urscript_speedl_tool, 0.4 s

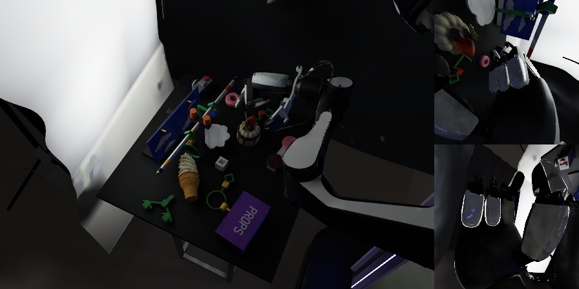R 137 599 875, -33 87 -36, 75 1 -66, 18, tips 36 93 69, 38 50 74, 22 74 7, 37 72 -7, 50 71 -23. L 101 755 578, -28 96 0, -83 -24 51, 76, tips 21 -122 80, 20 -20 83, 19 -76 9, 34 -74 0, 49 -77 -18. Camera 832, 0 84 54, 100 0 0

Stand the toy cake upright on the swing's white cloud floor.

speedl(in_tool([0.000, 0.000, 0.000, 0.00, 0.00, 0.00]), a=5) # right
rq_move(197) # right
set_thumb([0.000, 0.000, 0.000]) # right
set_index([0.000, 0.000, 0.000]) # right
set_middle([0.000, 0.000, 0.000]) # right
set_ring([0.000, 0.000, 0.000]) # right
set_little([0.000, 0.000, 0.000]) # right
speedl(in_tool([-0.012, -0.007, 0.016, 0.09, 0.49, 0.14]), a=5) # left
rq_move(35) # left
set_thumb([0.000, 0.000, 0.000]) # left
set_index([0.000, 0.000, 0.000]) # left
set_middle([0.000, 0.000, 0.000]) # left
set_ring([0.000, 0.000, 0.000]) # left
set_little([0.000, 0.000, 0.000]) # left
